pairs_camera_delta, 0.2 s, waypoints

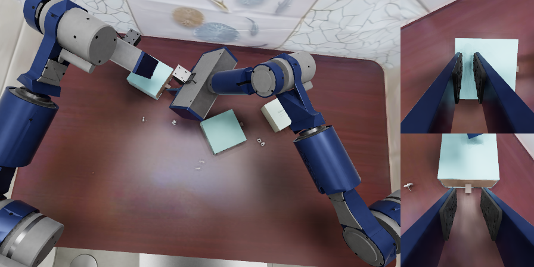R -64 -124 585, -54 -14 83, 50 -85 18, 29. L -156 -188 584, 13 -11 98, 87 49 -6, 13. Camera 607, 4 -18 -98

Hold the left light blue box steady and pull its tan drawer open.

R: position x=+0 y=+3 z=+9 rotation rx=+0.3 ry=+0.1 rz=+0.1 grip=-1 | L: grip=-1
